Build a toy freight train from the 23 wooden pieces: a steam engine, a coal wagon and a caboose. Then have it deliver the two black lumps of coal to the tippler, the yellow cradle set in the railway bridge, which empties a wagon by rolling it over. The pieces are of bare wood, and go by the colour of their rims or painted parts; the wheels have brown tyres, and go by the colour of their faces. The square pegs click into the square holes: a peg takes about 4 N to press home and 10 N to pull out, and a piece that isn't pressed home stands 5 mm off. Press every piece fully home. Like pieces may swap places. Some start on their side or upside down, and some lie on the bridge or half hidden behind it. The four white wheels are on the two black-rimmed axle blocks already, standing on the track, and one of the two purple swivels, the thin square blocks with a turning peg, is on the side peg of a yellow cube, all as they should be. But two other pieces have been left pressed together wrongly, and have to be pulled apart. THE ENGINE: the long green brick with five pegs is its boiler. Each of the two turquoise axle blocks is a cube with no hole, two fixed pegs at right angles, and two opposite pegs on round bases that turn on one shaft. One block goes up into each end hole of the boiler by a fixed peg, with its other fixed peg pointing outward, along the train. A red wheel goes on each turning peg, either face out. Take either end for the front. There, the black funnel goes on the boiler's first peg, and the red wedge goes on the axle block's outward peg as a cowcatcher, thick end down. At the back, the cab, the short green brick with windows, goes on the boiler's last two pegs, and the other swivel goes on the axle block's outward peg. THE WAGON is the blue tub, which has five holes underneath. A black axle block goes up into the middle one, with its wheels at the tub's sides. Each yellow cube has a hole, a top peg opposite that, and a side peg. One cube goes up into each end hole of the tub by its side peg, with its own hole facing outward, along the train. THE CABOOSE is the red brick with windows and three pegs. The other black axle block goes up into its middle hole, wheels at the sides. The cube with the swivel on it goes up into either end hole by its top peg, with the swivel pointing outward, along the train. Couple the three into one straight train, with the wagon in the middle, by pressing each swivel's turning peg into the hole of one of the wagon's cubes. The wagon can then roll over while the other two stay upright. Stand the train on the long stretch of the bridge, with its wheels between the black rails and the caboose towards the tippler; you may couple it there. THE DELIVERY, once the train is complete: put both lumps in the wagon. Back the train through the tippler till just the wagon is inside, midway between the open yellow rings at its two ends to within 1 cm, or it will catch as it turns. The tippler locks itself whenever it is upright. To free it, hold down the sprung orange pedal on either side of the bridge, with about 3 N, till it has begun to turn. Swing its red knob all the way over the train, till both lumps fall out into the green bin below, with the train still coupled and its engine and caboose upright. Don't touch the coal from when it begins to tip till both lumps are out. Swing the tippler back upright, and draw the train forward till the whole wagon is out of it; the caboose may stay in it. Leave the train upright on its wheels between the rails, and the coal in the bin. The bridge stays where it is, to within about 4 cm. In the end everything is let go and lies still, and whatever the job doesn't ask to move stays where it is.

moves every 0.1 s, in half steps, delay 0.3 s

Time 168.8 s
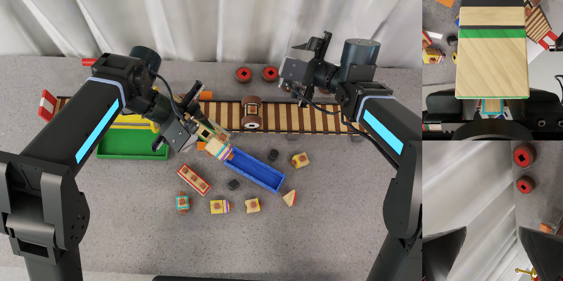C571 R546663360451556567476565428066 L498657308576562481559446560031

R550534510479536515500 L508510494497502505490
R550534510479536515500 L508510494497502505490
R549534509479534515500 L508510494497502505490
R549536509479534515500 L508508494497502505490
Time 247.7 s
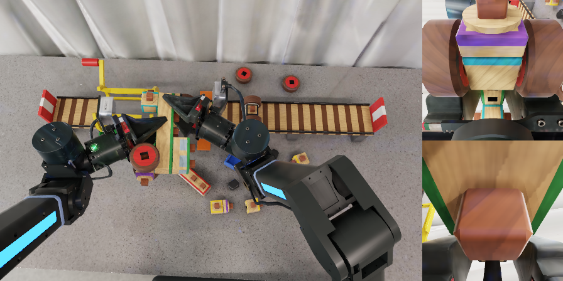C571 R474642321413491549513401506032 L477640307585515551486599494031

hold
hold
R499498498501498502516
R500498500501498502516
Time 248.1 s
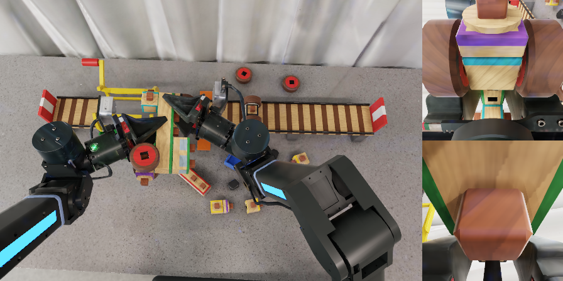C571 R474642321413491549513401506032 L477640307585515551486599494031

R499498498501498502514
R499508498
R519512489
R539514481501498494500
R551516486502500490500
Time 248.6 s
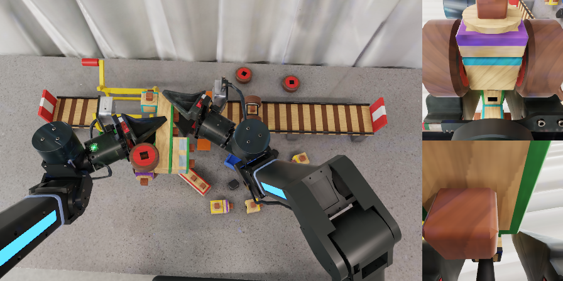C571 R474640322413489549515401506046 L477640307585515551486599494031

R553518498506500485500 L502496499
R550522516511500475520 L481498487503502503490
R545526533513498466520 L461498475504506507490
R541532544514496457512 L468504474507516515490
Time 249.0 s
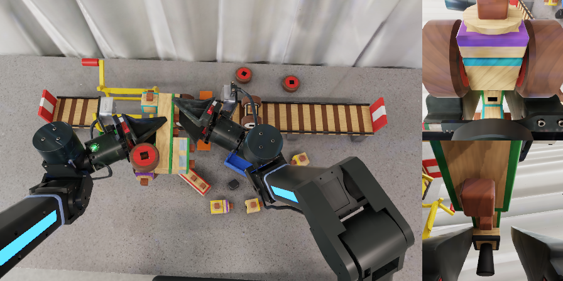C571 R479641318412490546514401505046 L477641307584516551486599493031

R536540543514494454500 L489510478511526519490
R537544542513494453500 L513516484516532523490
R539544543513494453500 L519518489518534524490
R540542542513494453500 L526520491518536524490
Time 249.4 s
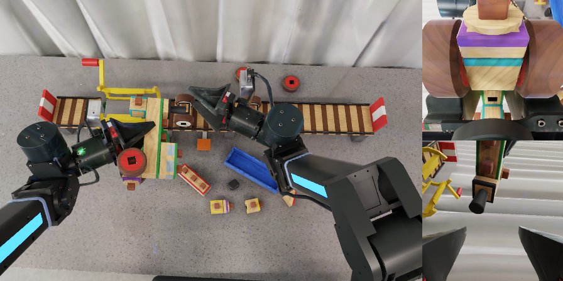C571 R488642324410499544498400495066 L471642305584520551481598493031

R540542542514492454500 L528520490518538524490
R540542539513492456500 L526522491517538527490
R542546541511492454500 L525522492517536527490
R542560538510492453500 L525522492517536527490
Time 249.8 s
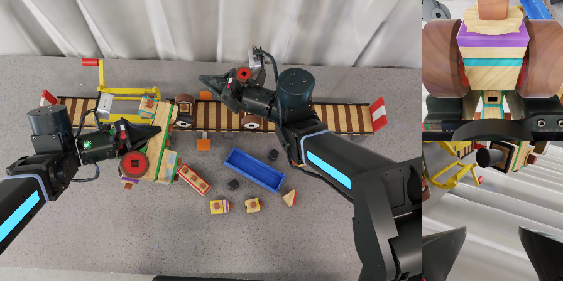C571 R495645334411520542470407481066 L473647305588532535463593507031

R545566538510494453500 L525522492516536526490
R543578537511494454500 L523520494515534524490
R542588535510494455500 L523518494514532523490
R534574522506496466500 L518510493509524514490
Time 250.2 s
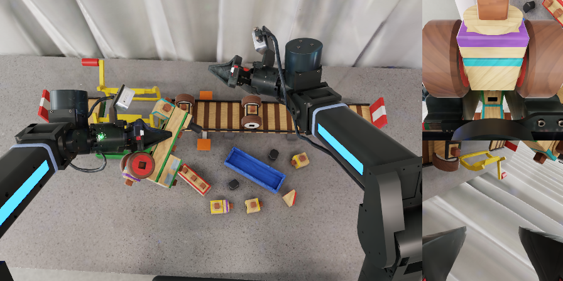C571 R501647342415534540452418469066 L476652305586545522451584522031

R532574520504496468500 L516508494509522511490
R533576527507496468500 L517510496509524514490
R532576523506496469500 L517510496509522514490
R536582522504496468500 L519510495509522514490
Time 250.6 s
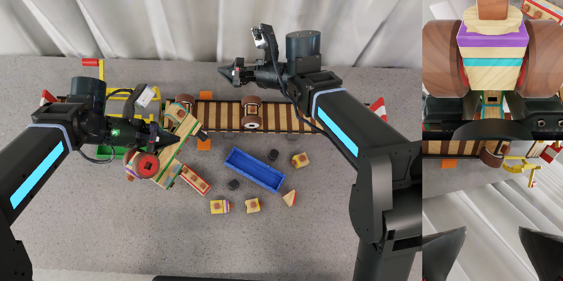C571 R508658350424550541435436459066 L479657305580559510443572539031

R537582526507496465500 L517510496509524514490
R534576522506496469500 L517508496507522512490
R535578520504496468500 L516508494506520511490
R536580525506496466500 L515508496506518511490
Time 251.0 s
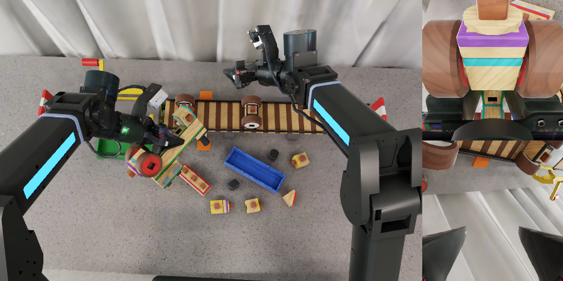C571 R512667355431557543428449452066 L481660305575566505440564549031

R535576520504496468500 L516506497505516509490
R537580519504496468500 L516506494505518509490
R536580522504496468500 L515506496505518509490
R532574517503496472500 L513504494504514507490
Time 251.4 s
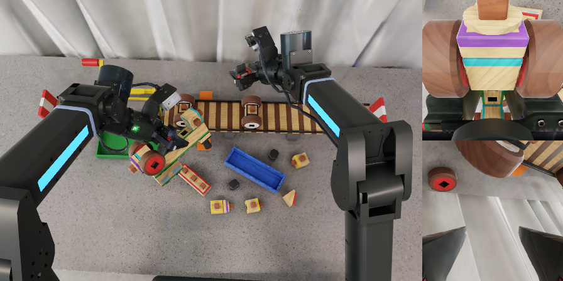C571 R517676362440565547422467446066 L483663305568574500441554559031

R530570511501496473500 L511500494500508503490
R526562510501498476500 L509496495
R525558508498498478500 L507494496
R521552503496498483500 L506492495
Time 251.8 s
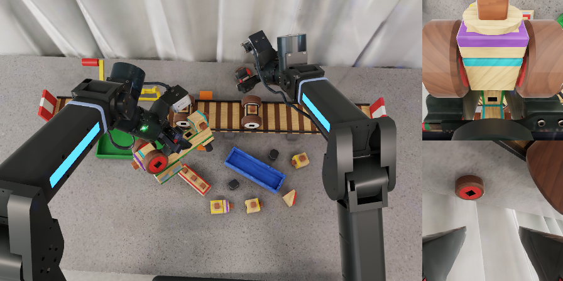C571 R522688368451571551420486442066 L485665305561579497442547567031

R514548498494498487500 L508492494499504496490
R512544495494500489500 L508492494
R509544495492500491500 L507494496
R508542494494500492500 L506494498
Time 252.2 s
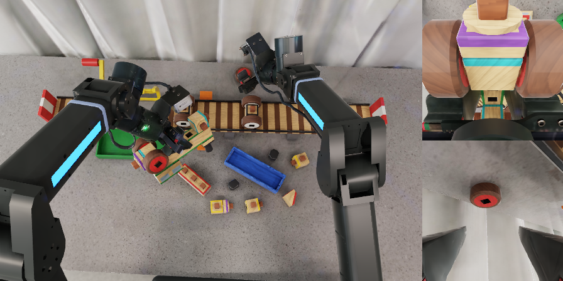C571 R524693372457573553420496440066 L485665305560580497442546567031

R506542492494500492500 L506496498
R508540494494500492500 L504498499
R506538495494500492500
R507532489492502494500
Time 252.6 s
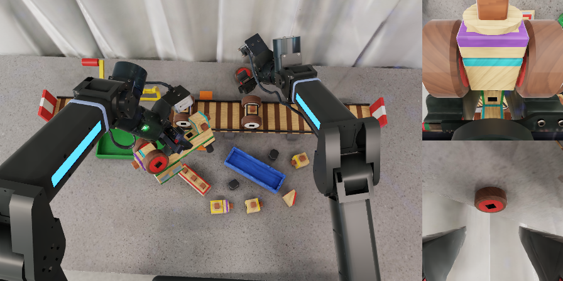C571 R525696374459574554420499440066 L485665305561579496444547568031

R506530485491502495500
R507530484491500495500
R508528485491500495500
R508528485489502496500
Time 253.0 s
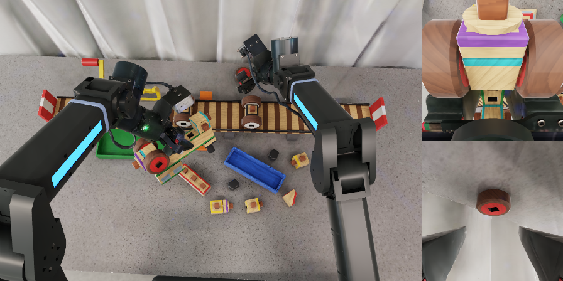C571 R525698375460573555420502440066 L486665305561579495444547568031

R508528485489502496500
R507524486492502496500
R505512493
R502504499
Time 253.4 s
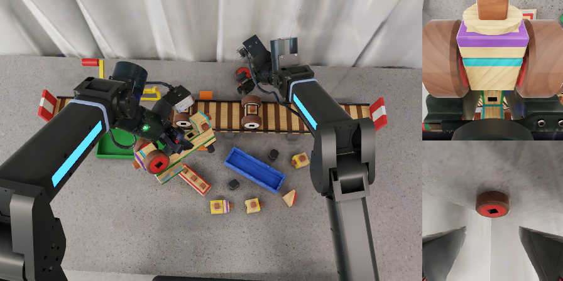C571 R525699374461575553420501440066 L486665305561579495444548568031

hold
hold
R496508501498512501500
R492516506498522501500
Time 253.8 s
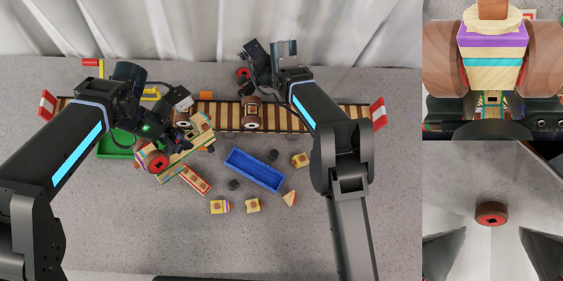C571 R525701373462577552420501440066 L486665305561579495444548568031

R486518509500530503500
R483518511501532502500
R489516515501524502500
R494514515501514502500
R497512513501508502500
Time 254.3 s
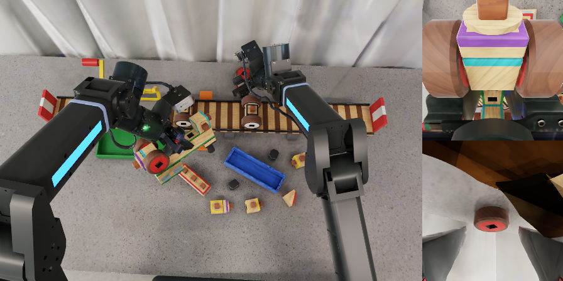C571 R524704374469577555413501451066 L486665305561579495444548568031

R499510511501506502500
R496508508
R495508507
R494510508
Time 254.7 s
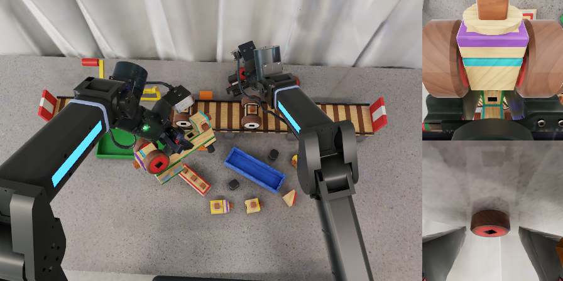C571 R523707376473577558409501458066 L486665305561579495444548568031

R494510505
R496506501
hold
R498498501500502500460
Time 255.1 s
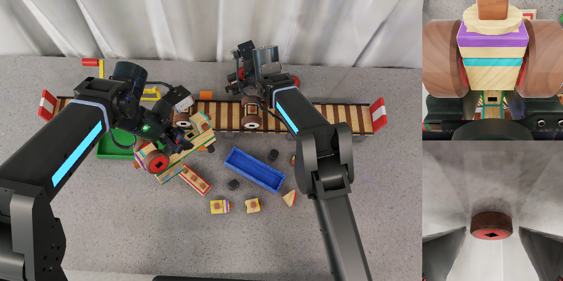C571 R522709378474576559409501459066 L486665305561579495444548568031

R498498501500502500460
R498500501500502500460
R497500500500500500460
R500500500500500500460
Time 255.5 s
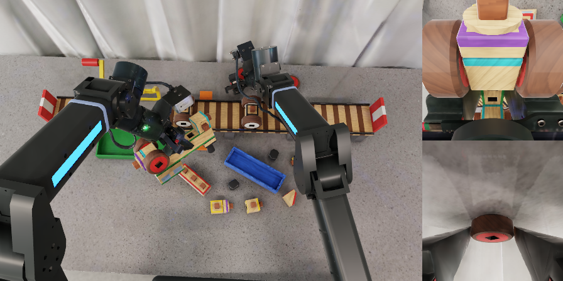C571 R522709378474577559409501459052 L486665305561579495444548568031

R500500500500500500460
hold
hold
hold
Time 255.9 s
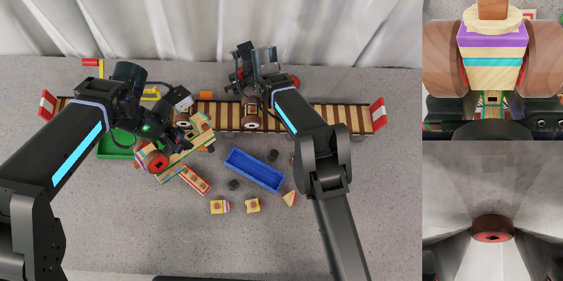C571 R522709378474577559409501459051 L486665305561579495444548568031

hold
R500478500
R500454500
R500428497503496500490
R500408497508492501490
R500428500510492500490
R501432494512490498490
R503428485512486498490
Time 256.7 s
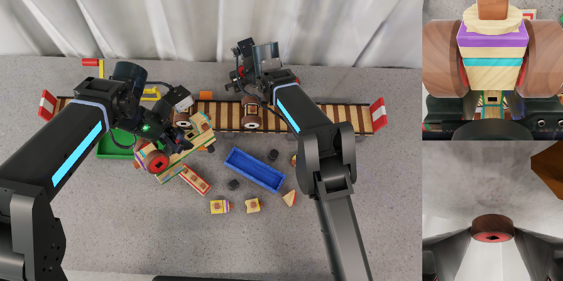C571 R522705377475578558409500459051 L486665305561579495444548568031

R503414485514484498490
R504404486520484499490
R505412478519484497490
R504416471519482497490
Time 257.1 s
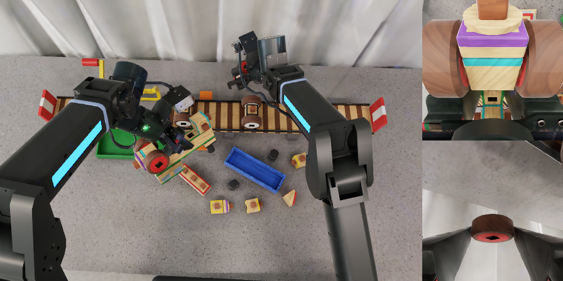C571 R523691373472575559411503454051 L486665305561579495444548568031

R500440482514486498490
R502440480516486497490
R505438465515486496490
R507426458517484496490
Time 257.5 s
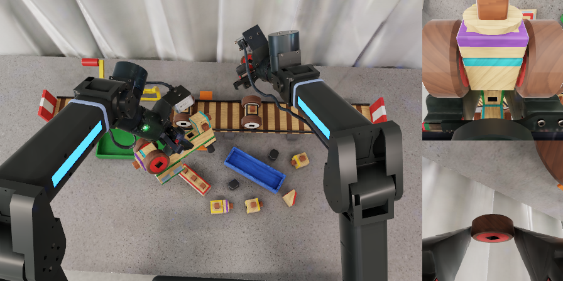C571 R524679369468571563415508447051 L486665305561579495444548568031

R502438477517488499490
R503446472517488499490
R507448455515486496490
R508434447517482496490
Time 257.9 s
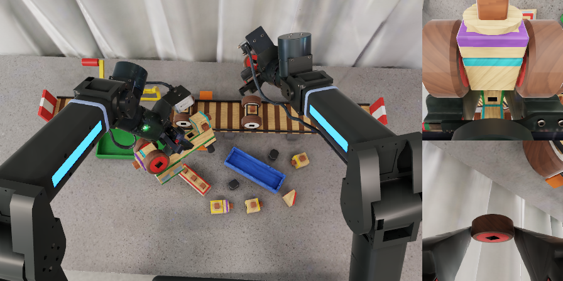C571 R525668362465567566420515442051 L486665305561579495444548568031

R504442471517488499490
R502452465516488497490
R503458448516486494490
R503446438520482496490
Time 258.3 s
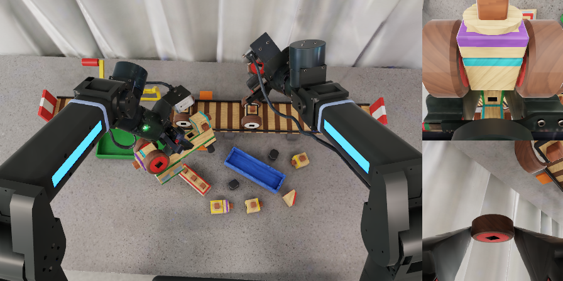C571 R526660354461563567425521437051 L486665305561579495444548568031

R496442439525480495490 L500486500499504498490
R488448435525480495490 L500470503499508496490
R483456442522480495490 L501466502499510496490
R470456445523478494490 L500474497499510496490
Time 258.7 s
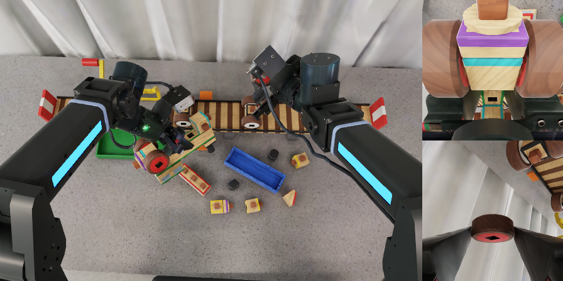C571 R527654344458559569431528434051 L486664305561579495444548568031

R463458443525476492490 L502480496497510497490
R459462448523476494490 L502482496496508495490
R461464447525476495490 L503484495499506496490
R461464441526476494490 L505486493499506496490
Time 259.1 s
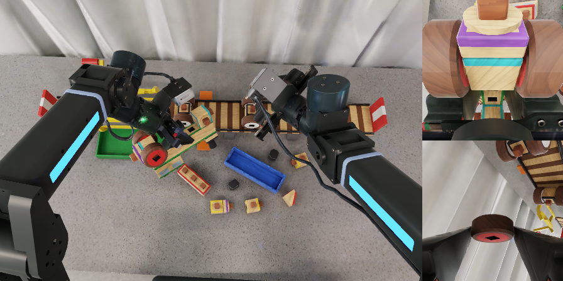C571 R525648333453553570438537431051 L486659306563577493449548572031

R462466445525478495490 L505488496499506496490
R464466444525478495490 L510486497499506496490
R467470442525478495490 L513490494497506497490
R469470447523480496490 L513492494497506497490
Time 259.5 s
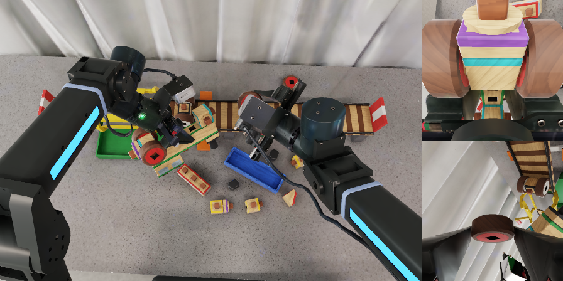C571 R518644322445547569450549428051 L487657306564576490453549573031

R474474456522482498490 L516494494499508496490
R479478463519484497490 L516496494499508496490
R482480466517486499490 L516496494497506497490
R485482473514488498490 L513496494497504497490
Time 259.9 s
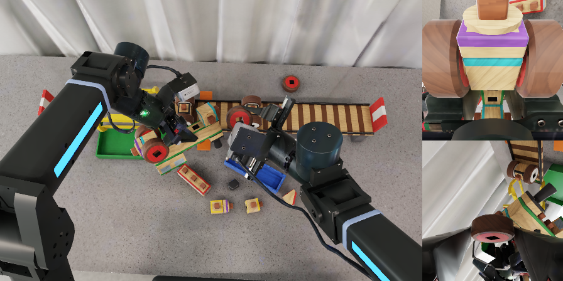C571 R511640311438540567462560429051 L489654306565574487458550575031

R487486485513492500490 L513498494497504497490
R491488492510494500490 L515500493499506496490
R491490495508494501490 L518500493499506496490
R492494496506496501490 L518500493497506497490
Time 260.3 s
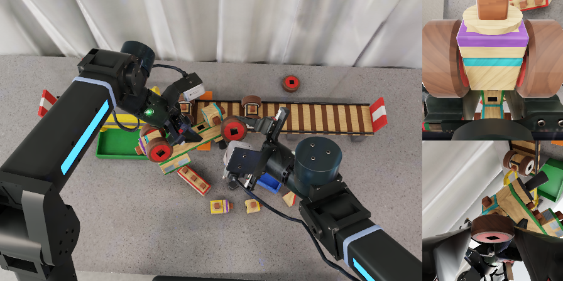C571 R508639306434536566468566432051 L492654306566573484461551577031

R491496495506494501490 L516500494497506497490
R492494496507494502490 L516500494497506497490
R495492497506496501490 L511500494
R495490497 L505498496
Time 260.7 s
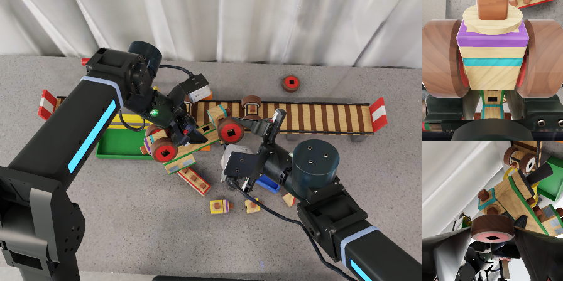C571 R507639305433535565470568433051 L495654305567572482465552578031

R497490497
R499490498
R499490498
R499490498
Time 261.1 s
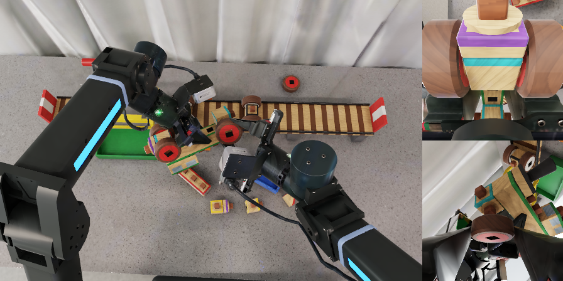C571 R506640305432534565471568433051 L496654305567572480467552579031

R499492498
R499494498
hold
hold
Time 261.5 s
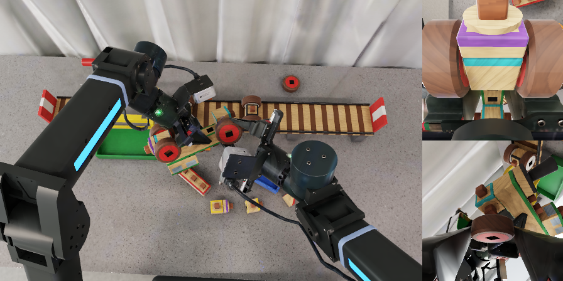C571 R506639305432534565471569433051 L496654304567571480467553578031

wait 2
R496504508500504503490
R494508515498510504490
R494508518498510504490
R497506515500506503490
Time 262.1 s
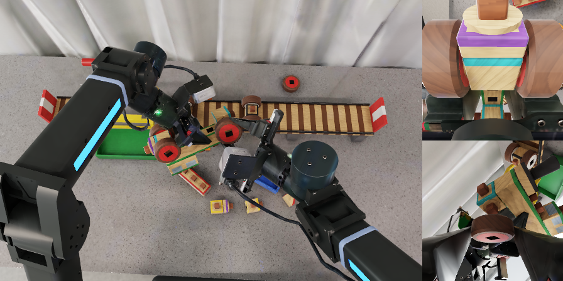C571 R506639305431533565471569434051 L496654304567571480467553578031

R502506512
R502506509
R508510506497504500490
R512512505 L498498501
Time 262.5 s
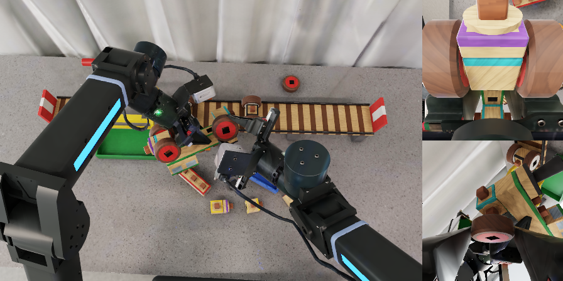C571 R504640307433532567468569435051 L496654304567571480467553578031

R517516504
R517518504496504498490 L497498500502498499490
R515516503496504498490
R514516501496506498490
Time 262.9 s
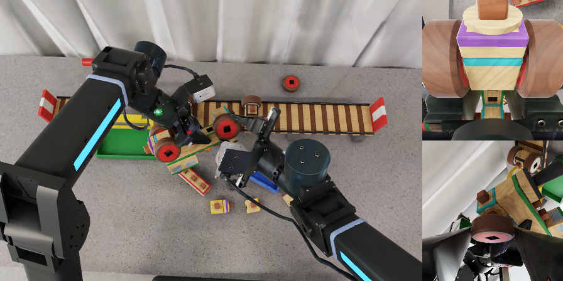C571 R505641308433532567468569435051 L496654305567571480467553578031

R514514501497506497490 L497496503
R514514504495506497490 L497496503
R512516505495506497490 L497496503
R511518507500500503490
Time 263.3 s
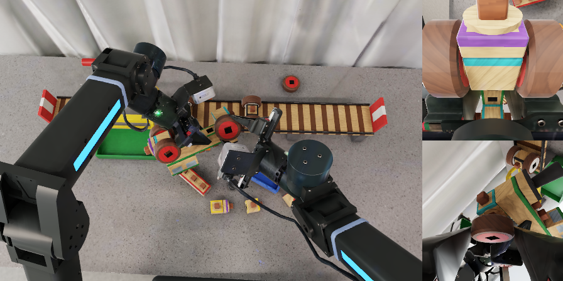C571 R506641307432532567468569435051 L496654304568571480468553578031

R511520507505494509490 L498500501
R507514505511486517490 L500500500
R504510505515480521490 L502500499
R504508505509488514490
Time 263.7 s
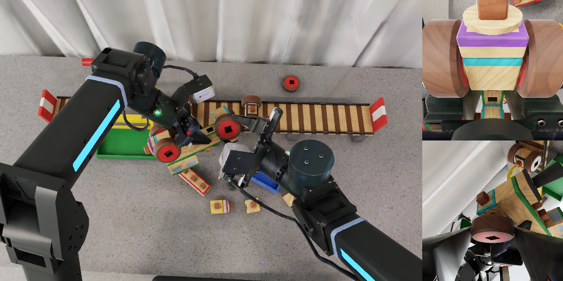C571 R506641308430529566468569436051 L496654305568571480467553578031

R504504502502496506490
R504506502
R506508501
R506508501
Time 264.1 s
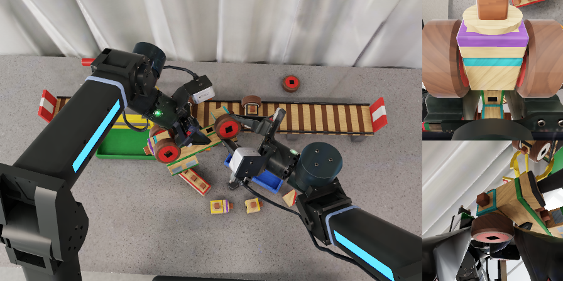C571 R506642308421516560468572438052 L496654304567571481467553578031

R504510502
R504510502
R504508502
R504508502
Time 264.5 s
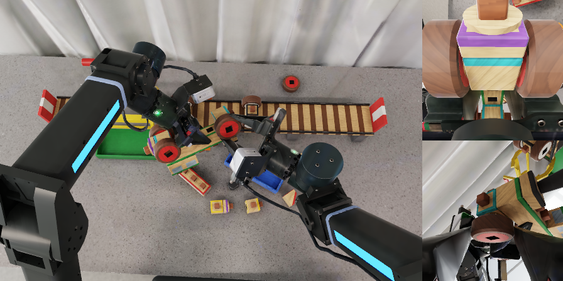C571 R506641308421515560467572438052 L496654304568571481467553578031

R504508502
R504508502
R503506500
R503506500
R501504502
R503502503
R503502503
R501502502
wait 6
R500502503503498503490 L505498496499502498490
R497502505505494506490 L508496494
R496504508506496501490 L512490490498504494490
R499504511506502492490 L518482487497506490490
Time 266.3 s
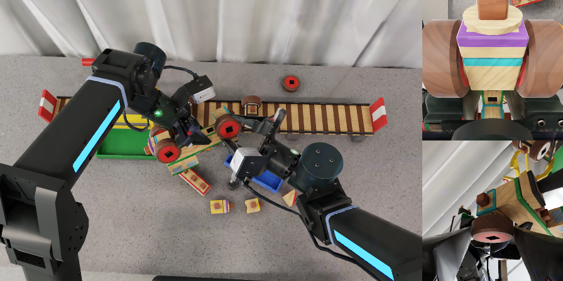C571 R506642308421515560467571438052 L496654304567571481467553578031

R503508513505504493490 L526476481495506488490
R509510514506504498490 L529474476493508485490
R510512515 L534472472493508482490
R512512514503504500490 L534470469492508481490
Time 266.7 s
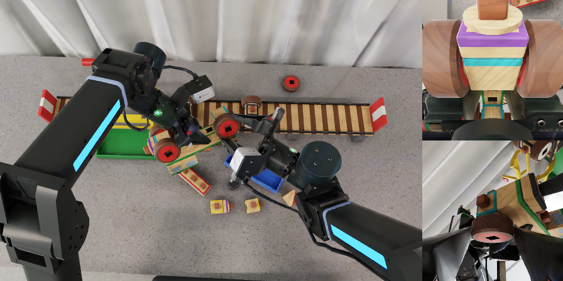C571 R505642309420514558468572439052 L496655305567572481466552578031

R512514514493508504490 L537466467492508481490
R514514517485510507490 L540462464491510479490
R515516518482514510490 L542458463491510476490
R514514517484516503490 L542458463491510476490
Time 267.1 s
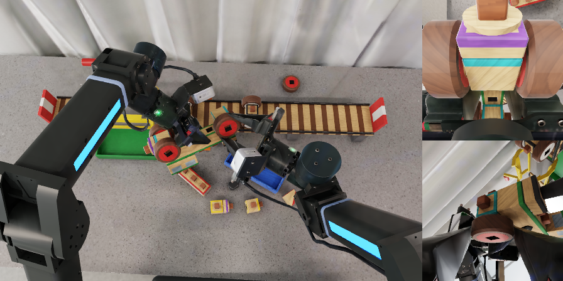C571 R505643309419512557468574440052 L496655305567572481467552578031

R513514515486520493490 L543458464491510476490
R514516517494516489490 L542460465491510476490
R514518517504510489490 L540460467492510478490
R514516517505508491490 L540460467492510478490
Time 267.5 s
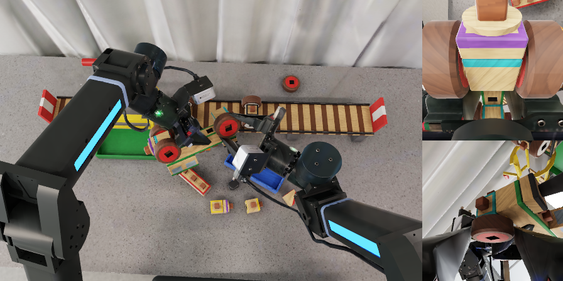C571 R505643309419512558464568436052 L496655304567572480467553578031

R514516517502510493490 L542460465492510478490
R514518517498510494490 L542460465492510478490
R514516517498512494490 L540460467492508478490
R514516517498512494490 L540460467492508478490
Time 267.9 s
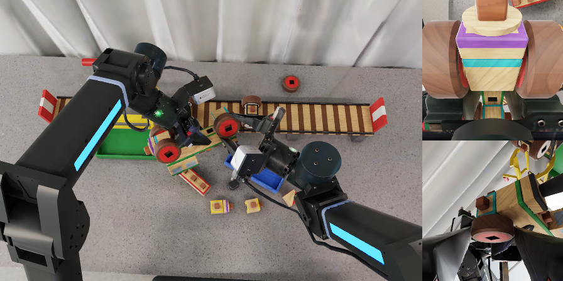C571 R505643309420513558465569437052 L496655304567571480467553578031

R514518517496512495490 L540460467492510478490
R514516517496512495490 L542460465492510478490
R514516517498512494490 L542460465492508478490
R514516517498512494490 L542460465492508478490
R514516517498512494490 L540460467492508478490
R514516517498512494490 L540460467489508478490
R510510512501508494490 L529470476492506484490
R508506509505506493490 L522480482495504488490
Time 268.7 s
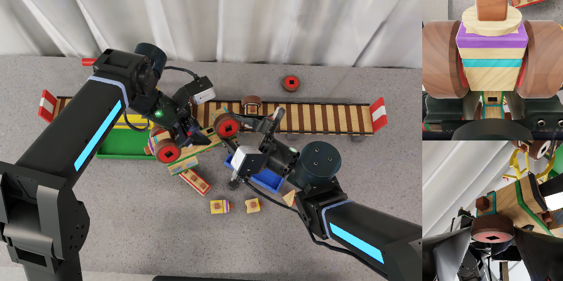C571 R505643309420513558466570437052 L496655304567571480467553579031

R507504505506504492490 L515488487496504493490
R504502502506502492490 L509492492498502494490
R501500502506500495490 L506496495497502497490
R500498500505500496490 L503500497499500498490
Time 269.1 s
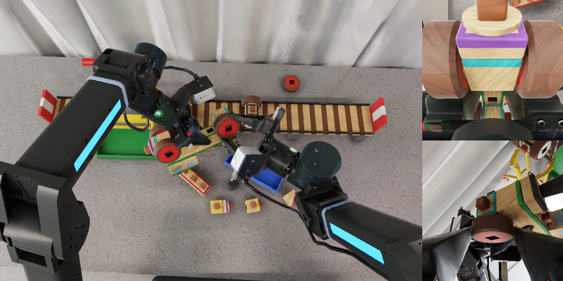C571 R505643309420513558467571438052 L496655304567571480467553579031

R499496498506498498490 L498504501498498501490
R499494498506498498490 L497504503
R496490495496496508490 L494506505501498504490
R493488495484496521490 L491510508501496504490
